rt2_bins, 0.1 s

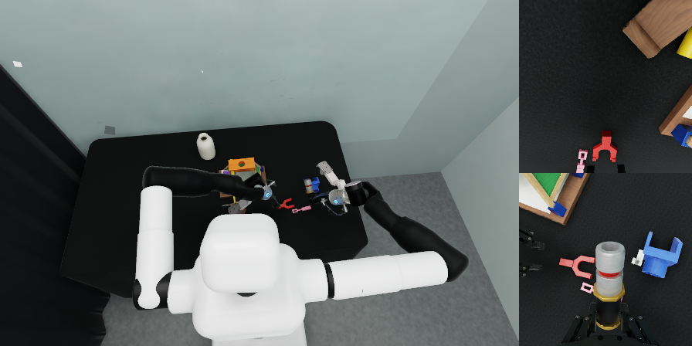R 385 -275 109, 35 39 -85, 45 -87 -21, 28. L 394 -121 75, 13 -37 -92, 92 39 -2, 29. Camera -132 -21 1238, 50 -3 -87, -6 -100 0

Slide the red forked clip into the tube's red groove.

0 128 128 128 128 128 128 255 127 126 126 131 128 119 158
